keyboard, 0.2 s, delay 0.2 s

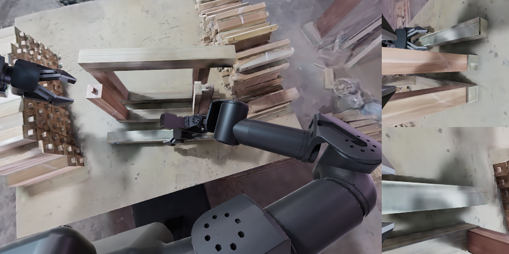R -93 669 145, -70 72 -3, -4 0 100, 62. L -357 459 232, 70 71 3, -4 0 100, 60. Camera 725, 1 97 25, 100 -1 0

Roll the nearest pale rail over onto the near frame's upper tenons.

R> a8 f7 x1
